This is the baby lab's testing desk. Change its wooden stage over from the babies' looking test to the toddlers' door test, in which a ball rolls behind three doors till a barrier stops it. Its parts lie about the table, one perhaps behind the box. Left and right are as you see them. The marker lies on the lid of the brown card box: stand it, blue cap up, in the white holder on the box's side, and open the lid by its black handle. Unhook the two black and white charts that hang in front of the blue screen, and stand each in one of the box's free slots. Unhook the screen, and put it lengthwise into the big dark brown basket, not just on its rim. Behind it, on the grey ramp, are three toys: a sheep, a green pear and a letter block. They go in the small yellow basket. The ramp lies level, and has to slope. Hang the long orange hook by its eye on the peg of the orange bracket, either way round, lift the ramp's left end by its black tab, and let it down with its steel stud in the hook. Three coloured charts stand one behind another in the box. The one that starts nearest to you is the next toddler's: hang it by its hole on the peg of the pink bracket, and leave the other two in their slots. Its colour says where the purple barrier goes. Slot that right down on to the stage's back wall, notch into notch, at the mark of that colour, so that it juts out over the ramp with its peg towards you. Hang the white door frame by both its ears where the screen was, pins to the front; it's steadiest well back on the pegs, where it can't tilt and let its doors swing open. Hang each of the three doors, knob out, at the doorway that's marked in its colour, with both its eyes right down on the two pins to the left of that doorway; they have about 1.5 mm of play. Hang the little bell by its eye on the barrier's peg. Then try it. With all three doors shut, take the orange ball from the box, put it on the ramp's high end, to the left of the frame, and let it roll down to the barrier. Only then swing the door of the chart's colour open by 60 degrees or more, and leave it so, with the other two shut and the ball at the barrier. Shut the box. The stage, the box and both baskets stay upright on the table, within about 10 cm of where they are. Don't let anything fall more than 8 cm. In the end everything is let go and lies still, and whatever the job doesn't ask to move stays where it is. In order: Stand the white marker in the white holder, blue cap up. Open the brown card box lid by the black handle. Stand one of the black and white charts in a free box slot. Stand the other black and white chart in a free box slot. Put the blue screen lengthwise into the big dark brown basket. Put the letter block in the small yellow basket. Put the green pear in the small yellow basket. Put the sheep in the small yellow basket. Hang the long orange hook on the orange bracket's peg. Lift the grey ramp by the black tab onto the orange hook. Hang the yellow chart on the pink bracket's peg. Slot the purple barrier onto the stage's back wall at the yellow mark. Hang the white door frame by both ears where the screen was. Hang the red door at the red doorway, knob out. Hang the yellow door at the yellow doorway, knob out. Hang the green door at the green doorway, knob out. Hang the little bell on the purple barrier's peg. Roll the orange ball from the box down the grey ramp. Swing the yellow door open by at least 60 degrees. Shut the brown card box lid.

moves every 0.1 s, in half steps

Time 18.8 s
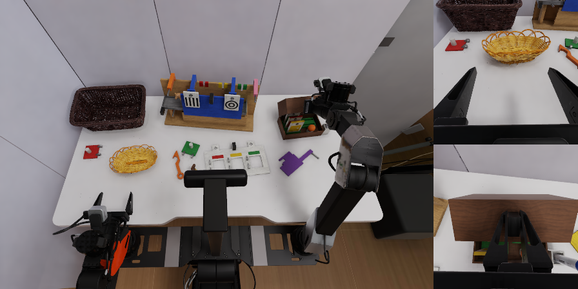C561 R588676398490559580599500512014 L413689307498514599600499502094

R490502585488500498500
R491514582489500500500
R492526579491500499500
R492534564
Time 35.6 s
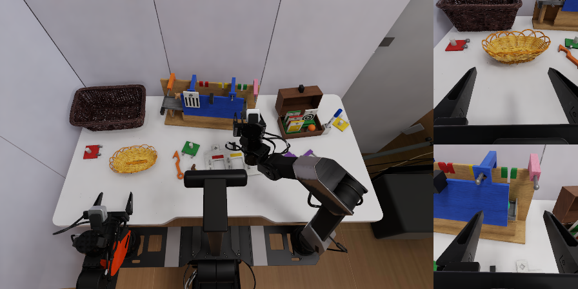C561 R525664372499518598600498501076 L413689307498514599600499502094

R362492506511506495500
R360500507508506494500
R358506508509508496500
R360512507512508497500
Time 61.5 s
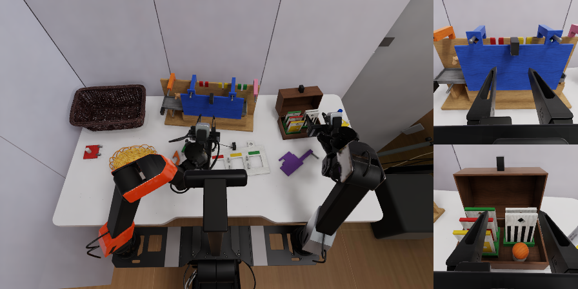C561 R595683384488514598599502512063 L491665371510492599599501490040

L514508538
L504502531
L503504516
L500502506
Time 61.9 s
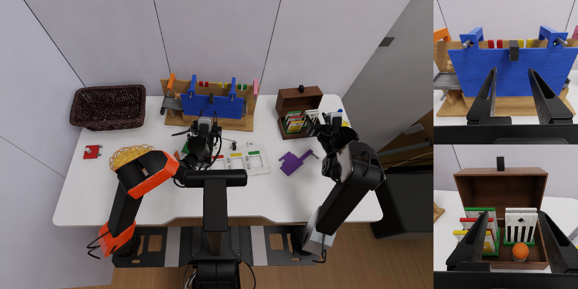C561 R595683384488514598599502512063 L492665375510492599599501490040

hold
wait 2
L505500511502502499492
L506498519502502499492
L507496538501500497500
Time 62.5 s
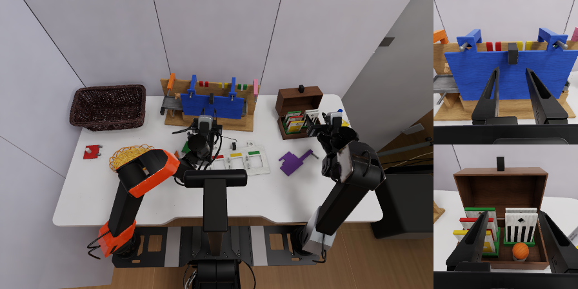C561 R595683384488514598599502512063 L492664377511491599599501489033

L511494552
L509494553
L506498545502500499500
L505502533
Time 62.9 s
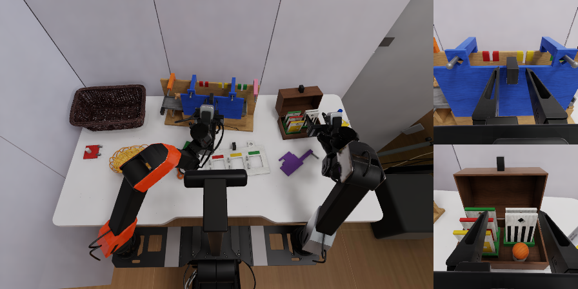C561 R595683384488514598599502512063 L494662387511490599599499489033

L503506527
L504506514
L500502506
L501502502500500500468
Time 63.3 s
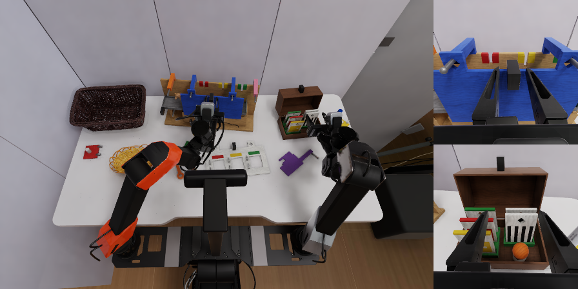C561 R595683384488514598599502512063 L495663389511490599599500489026

L500502500500500500468
L500502500500500500482
L502502499498500501488
L502502499498500501488
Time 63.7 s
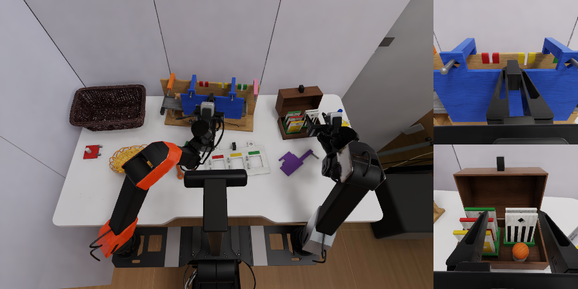C561 R595683384488514598599502512063 L494663389511490599599500489014

L500502500500500500488
L500494500
L499488498
L499486498
L499486498
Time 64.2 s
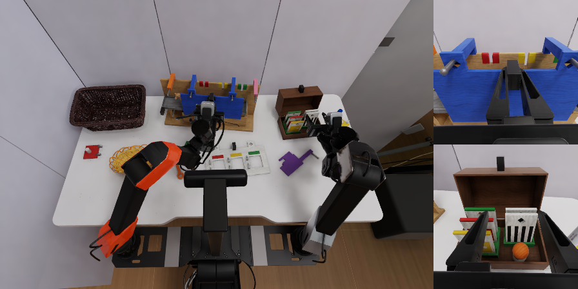C561 R595683384488514598599502512063 L494663389511491599599500489014

L499486492
L500488485
L499488481
L498486479
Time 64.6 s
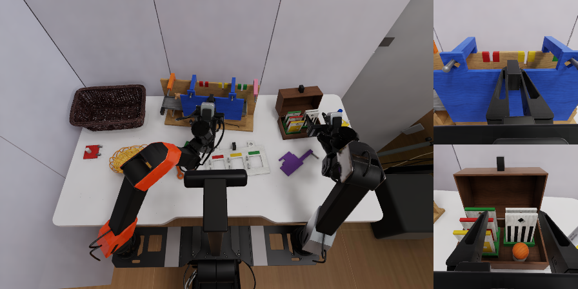C561 R595683384488514598599502512063 L494663388511491599599500489014

L498486486
L499484492
L500486496
L500486496
L500486496
L500488496
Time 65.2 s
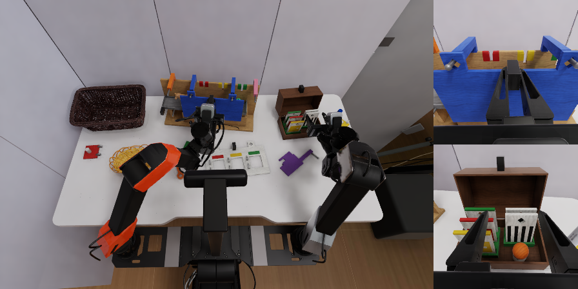C561 R595683384488514598599502512063 L494662387511491599599500489014

L498490496
L497492499
L497492499
L498494501
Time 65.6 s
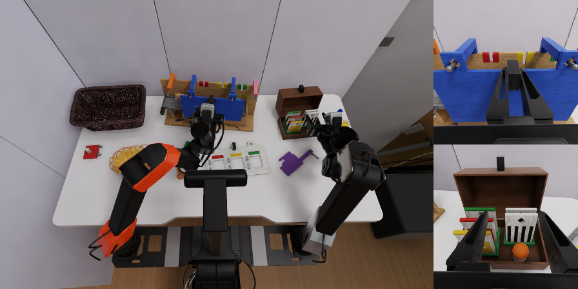C561 R595683384488514598599502512063 L494662386511491599599500489014

hold
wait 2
L497500493
L496502486
L496502476
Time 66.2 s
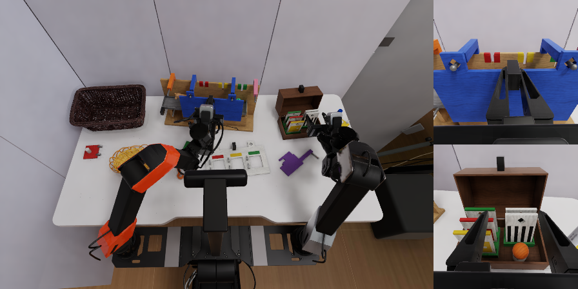C561 R595683384488514598599502512063 L494661385511490599599500489014

L498504468
L497500458
L494500450
L486500452498500501490
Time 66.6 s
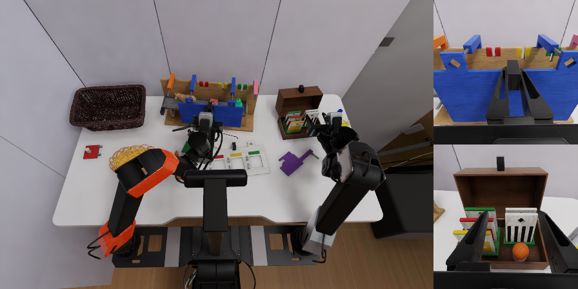C561 R595683384488514598599502512063 L493661377511491599599500489014

L476500458494500500490
L448494459490498502490
L425488456486496502490
L405476464487496499490
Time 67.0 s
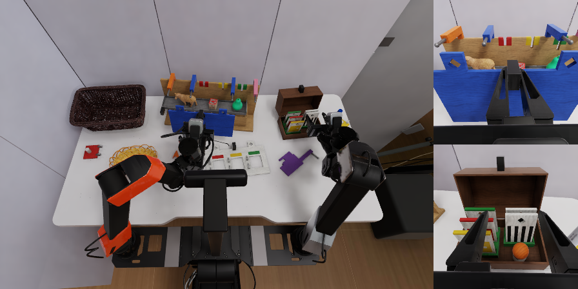C561 R595683384488514598599502512063 L485662370510498599600501490014

L393468474488496497490
L380456494493490494490
L375450507495488493490
L372444521495484493490
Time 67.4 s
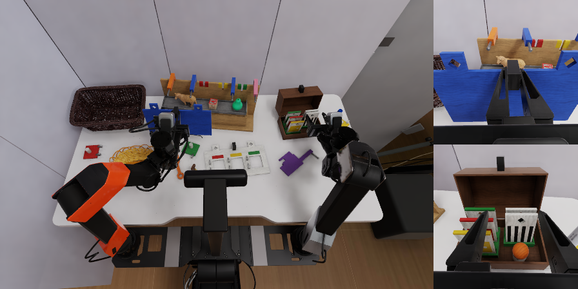C561 R595683384488514598599502512063 L461656369503506600600499497014

L373442528496482495490
L374442525497482497490
L370450522493482499490
L368464512489480500490
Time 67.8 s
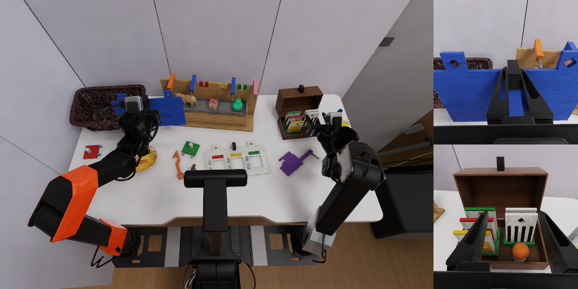C561 R595683384488514598599502512063 L436647374492512599600499508014

L365472505486480502490
L374486499480482504490
L379492501479484502490
L399500517480490500490
